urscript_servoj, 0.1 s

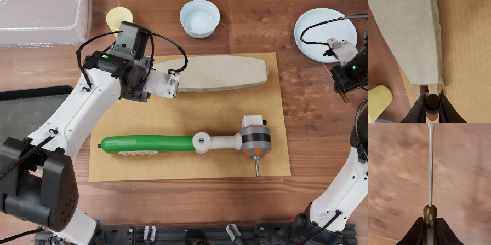R joints -20 123 97 -66 -2 -41, 377 -394 71, -3 4 -100, 34 -94 -4, 11. L joints -21 101 75 -43 1 84, 378 117 135, 34 -15 -93, -91 21 -36, 11. Camera 14 20 917, 31 0 -95, -2 -100 -1
servoj([-0.3568, 2.1554, 1.6964, -1.1451, -0.0300, -0.7211]) # right
rq_move(225) # right
servoj([-0.3639, 1.7583, 1.3005, -0.7477, 0.0187, 1.4746]) # left
rq_move(225) # left

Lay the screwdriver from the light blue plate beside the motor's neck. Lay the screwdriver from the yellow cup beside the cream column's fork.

servoj([-0.3605, 2.1324, 1.7012, -1.1462, -0.0031, -0.7152]) # right
rq_move(255) # right
servoj([-0.4556, 1.7739, 1.2111, -0.7265, -0.1850, 1.3736]) # left
rq_move(255) # left
